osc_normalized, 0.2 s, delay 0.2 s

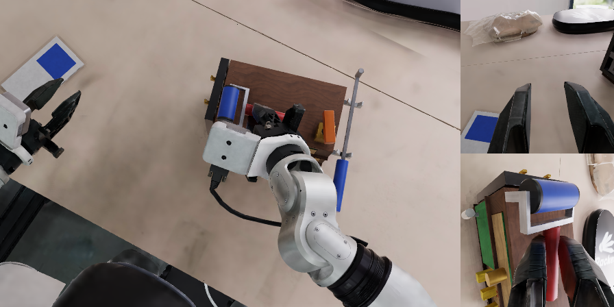R 324 36 152, 47 59 -66, 76 11 64, 13. L 226 277 140, 97 -10 -21, -10 -99 0, 26. Camera 146 -27 832, 17 10 -98, 50 -87 0

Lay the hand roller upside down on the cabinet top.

[0.014, -0.005, -0.035, -0.035, -0.008, -0.022, 1.00, 0.000, 0.000, 0.000, 0.000, 0.000, 0.000, 0.35]
